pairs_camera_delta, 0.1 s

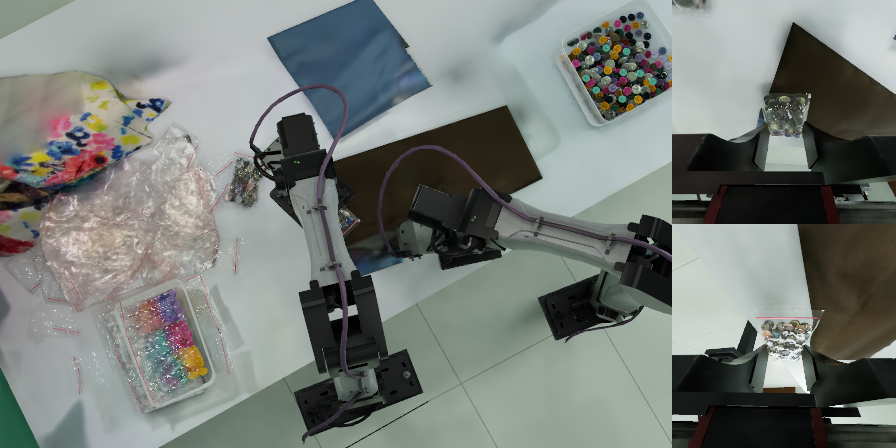R 245 16 1326, 2 13 99, -21 -97 13, 51. L -13 -15 1331, 1 13 99, 71 -70 8, 49. Camera 1365, 0 -12 -99

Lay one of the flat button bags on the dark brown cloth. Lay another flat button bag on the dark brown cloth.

R: position x=+1 y=-1 z=-15 rotation rx=+0.2 ry=-0.5 rz=-0.2 grip=-41 | L: position x=+37 y=-17 z=-12 rotation rx=-0.3 ry=+0.9 rz=+8.0 grip=-41
